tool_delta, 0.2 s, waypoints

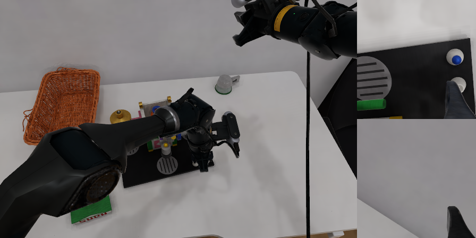R 145 305 521, -35 38 86, 76 -42 49, 20. L 67 625 353, 15 98 16, 10 14 -98, 28. Camera 695, 0 80 60, 100 0 0

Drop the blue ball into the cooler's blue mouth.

R500500500500501500499 L502500501499500500499
